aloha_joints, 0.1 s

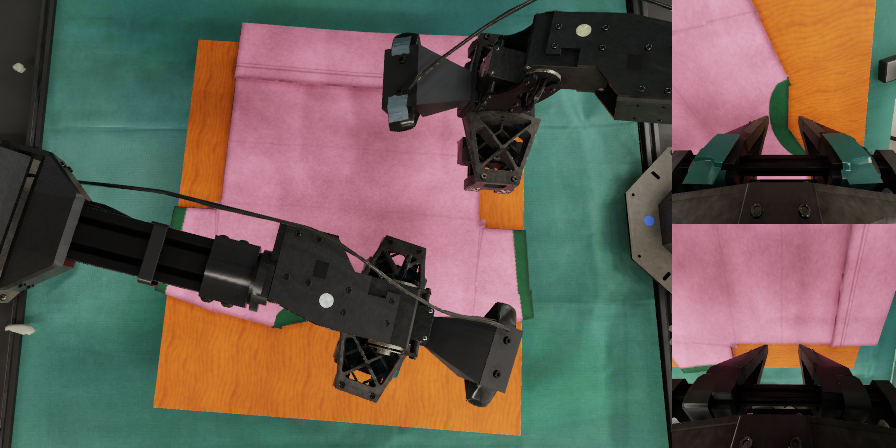R joints -14 -5 25 2 65 -11, 77 -141 150, 0 9 -100, 100 -6 0, 37. L joints -13 34 -27 0 84 5, -121 -34 126, 1 1 -100, -95 32 0, 36. Camera -142 -4 782, 19 2 -98, 1 -100 -2
[-0.224, 0.601, -0.478, -0.001, 1.465, 0.092, 0.56, -0.248, -0.082, 0.434, 0.028, 1.132, -0.191, 0.57]

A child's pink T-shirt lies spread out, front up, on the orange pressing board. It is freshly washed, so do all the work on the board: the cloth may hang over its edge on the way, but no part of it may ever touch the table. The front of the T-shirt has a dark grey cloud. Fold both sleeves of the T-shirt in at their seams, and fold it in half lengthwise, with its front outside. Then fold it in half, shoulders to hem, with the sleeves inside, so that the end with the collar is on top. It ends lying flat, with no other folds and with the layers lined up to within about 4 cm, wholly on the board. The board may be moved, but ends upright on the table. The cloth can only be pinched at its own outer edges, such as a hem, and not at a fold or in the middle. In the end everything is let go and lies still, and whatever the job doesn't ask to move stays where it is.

[-0.225, 0.598, -0.469, 0.001, 1.458, 0.092, 0.58, -0.248, -0.082, 0.434, 0.028, 1.132, -0.191, 0.58]
